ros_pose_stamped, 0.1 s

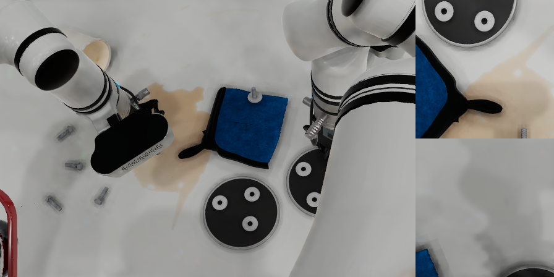R 359 -248 22, 1 -1 -100, -60 -80 0, 27. L 406 23 17, 17 -8 -98, -48 86 -16, 20. Camera -16 -213 871, 43 15 -89, 3 -99 -15
right_pose: {position: {x: 0.3586, y: -0.2476, z: 0.0223}, orientation: {x: 0.948, y: -0.317, z: 0.004, w: 0.004}}
right_gripper: {position: 0.0271}
left_pose: {position: {x: 0.4062, y: 0.0233, z: 0.0166}, orientation: {x: -0.253, y: 0.963, z: -0.061, w: 0.074}}
left_gripper: {position: 0.0201}

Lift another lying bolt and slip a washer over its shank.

right_pose: {position: {x: 0.3572, y: -0.2475, z: 0.0180}, orientation: {x: 0.948, y: -0.318, z: 0.003, w: 0.003}}
right_gripper: {position: 0.0286}
left_pose: {position: {x: 0.4050, y: 0.0225, z: 0.0127}, orientation: {x: -0.256, y: 0.962, z: -0.062, w: 0.072}}
left_gripper: {position: 0.0200}
